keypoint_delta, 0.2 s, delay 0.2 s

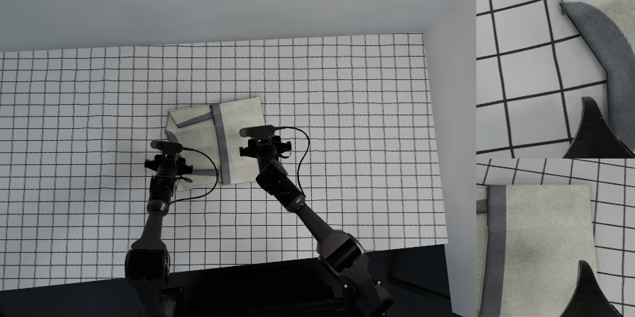R 67 1309 251, -6 79 61, 99 -2 12, 41. L -217 1429 207, -3 88 48, 99 10 -12, 41. Camera 1461, 0 99 14, 100 0 0

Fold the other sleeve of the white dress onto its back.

R500500500495500499504500500 L500512500504500499496499500
